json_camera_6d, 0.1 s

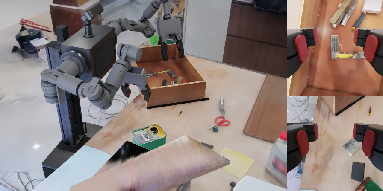R -35 2 1893, 17 50 85, 93 21 -30, 106. L 224 -283 2377, 15 97 20, -94 20 -29, 106. Camera 1277, 0 -83 -56
{"right": {"position": [-0.035, 0.002, 1.893], "rotation": [0.325, -0.844, 0.427, 0.931, 0.206, -0.301], "gripper": 0.106}, "left": {"position": [0.224, -0.283, 2.377], "rotation": [0.318, 0.147, -0.937, -0.937, 0.203, -0.286], "gripper": 0.106}}

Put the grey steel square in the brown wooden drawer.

{"right": {"position": [-0.035, 0.002, 1.893], "rotation": [0.325, -0.843, 0.427, 0.931, 0.206, -0.302], "gripper": 0.106}, "left": {"position": [0.223, -0.310, 2.358], "rotation": [0.319, 0.148, -0.936, -0.936, 0.201, -0.288], "gripper": 0.106}}
